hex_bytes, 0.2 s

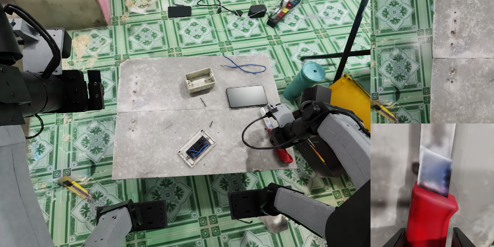R 339 645 149, 1 100 3, 92 -2 40, 34. L -204 370 178, -5 89 46, 100 1 8, 98. Camera 668, 4 95 29, 100 -4 0

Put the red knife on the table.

8077FE7F9800800800FFF800800800800800800000
